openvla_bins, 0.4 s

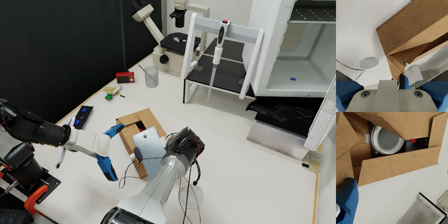R 4 129 863, -18 23 96, -40 -91 14, 2. L -149 133 817, 65 36 66, 5 -89 45, 0. Camera 820, -1 -72 -69

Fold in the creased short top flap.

123 117 126 128 128 128 73 128 128 127 127 129 128 0
